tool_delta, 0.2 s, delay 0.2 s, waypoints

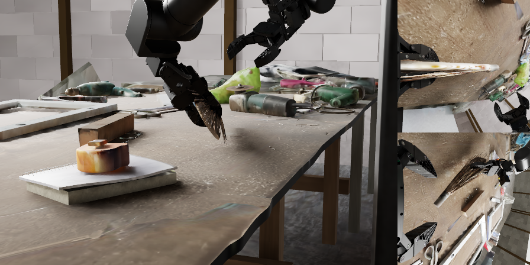R 117 68 1699, -67 57 -48, -67 -17 72, 101. L 27 184 1392, 45 59 67, 80 -60 -1, 19. Camera 243, 0 16 99, 100 0 0

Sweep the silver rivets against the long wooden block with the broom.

R500501500500500500499 L493509502494500492481
